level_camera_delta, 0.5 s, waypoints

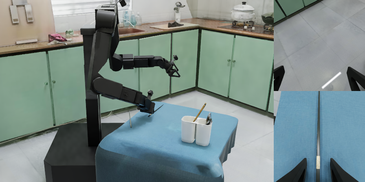R 87 829 1887, 36 70 62, 87 -1 -49, 36. L 304 696 2300, 82 56 10, 2 15 -99, 99. Base. Camera 856, 0 34 94, 100 0 0

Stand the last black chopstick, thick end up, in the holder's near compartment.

R501511500500500500502 L500501500500500500500 B500500500
